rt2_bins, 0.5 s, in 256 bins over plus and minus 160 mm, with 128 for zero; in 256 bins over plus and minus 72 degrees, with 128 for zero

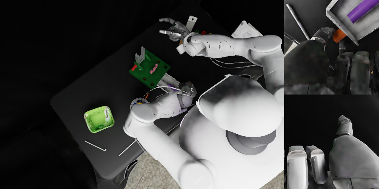R 623 -150 236, 60 80 -2, -69 53 48, 94, tips -58 -45 197, -57 -157 196, -22 -78 94, -2 -80 88, 17 -86 79. L 269 -82 27, 25 7 -97, 28 -96 0, 19, tips -49 82 189, -48 109 189, -27 82 91, -7 83 86, 12 89 76. Camera 222 258 1208, 16 -11 -98, -59 -81 -1

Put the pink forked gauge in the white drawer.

0 128 128 128 128 128 128 0 128 128 128 128 128 128 128 128 128 128 128 128 128 128 128 128 128 163 128 128 128 196 128 128 128 128 128 128 128 128 128 128 128 128 128 128 128
